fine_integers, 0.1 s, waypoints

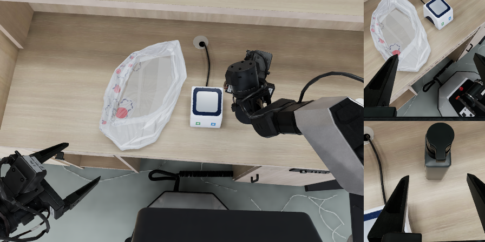R 489 -154 145, 76 -20 -62, -27 -96 -2, 62. L 223 226 301, 65 -61 -46, -68 -73 0, 86. Camera 142 26 832, 30 0 -95, 1 -100 0
48864,-15394,14452,27125,-3785,13184,6200,22264,22584,30118,22361,-8842,13521,8630

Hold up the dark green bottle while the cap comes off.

51036,-16602,9237,27194,-3498,13101,6776,22350,22683,30072,22295,-8924,13509,8616
